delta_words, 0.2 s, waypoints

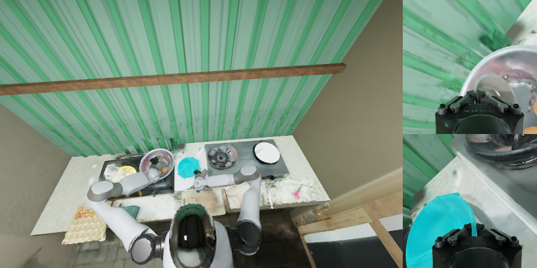R -61 1256 609, -8 73 68, 79 47 -40, 10. L -431 1161 697, -21 52 83, 62 73 -30, 8. Camera 1334, -2 77 63, 100 3 0

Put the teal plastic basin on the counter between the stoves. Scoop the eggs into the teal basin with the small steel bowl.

R down 3 near 2 tipaway 0 close 10 L left 1 up 1 away 2 tipaway 0 close 8
